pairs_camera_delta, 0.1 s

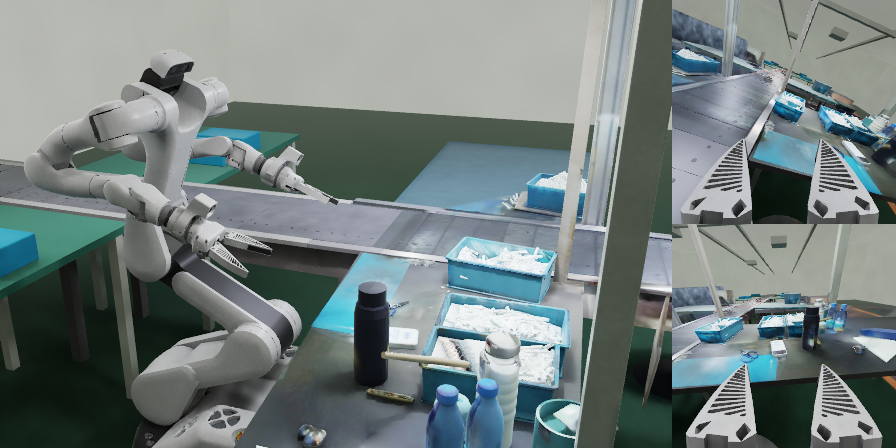R -196 93 1633, 88 45 -16, -34 36 -87, 119. L -17 -71 2069, 87 45 -20, -22 0 -98, 119. Base. Camera 824, 0 -94 -34

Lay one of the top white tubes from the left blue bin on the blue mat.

R: position x=+0 y=+0 z=+0 | base forward=+9 left=-4 turn_left=-0.2
